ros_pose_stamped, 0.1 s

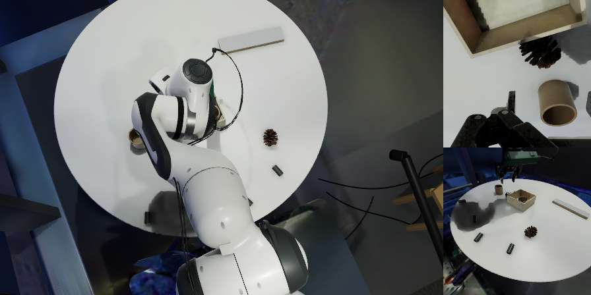R 615 27 114, 13 31 -94, -94 34 -2, 73. Camera 203 19 1212, 23 -10 -97, -38 -92 0
pose: {position: {x: 0.6148, y: 0.0266, z: 0.1139}, orientation: {x: -0.567, y: 0.805, z: 0.093, w: 0.145}}
gripper: {position: 0.0733}

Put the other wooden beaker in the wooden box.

pose: {position: {x: 0.6321, y: 0.0681, z: 0.1174}, orientation: {x: -0.588, y: 0.803, z: 0.044, w: 0.079}}
gripper: {position: 0.0729}
